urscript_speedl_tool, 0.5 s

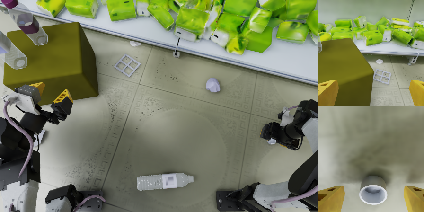R 454 870 168, -1 100 -1, 92 1 -39, 63. L -311 585 258, 30 12 95, 95 -7 -29, 77. Camera 893, 0 94 34, 100 0 0

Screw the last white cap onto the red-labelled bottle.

speedl(in_tool([0.002, 0.000, 0.000, 0.00, 0.00, 0.00]), a=5) # right
rq_move(83) # right
speedl(in_tool([-0.072, 0.249, 0.026, -1.07, 0.05, 0.08]), a=5) # left
rq_move(70) # left
